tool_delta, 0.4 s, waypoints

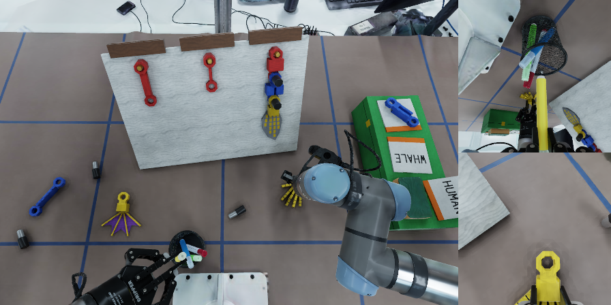R 229 769 171, 11 98 19, 86 0 -50, 30. L -97 563 -27, 65 59 47, -56 -5 83, 14. Camera 797, 1 94 35, 100 -2 0

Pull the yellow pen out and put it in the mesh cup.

R500500500500500500513 L501503504500500500486
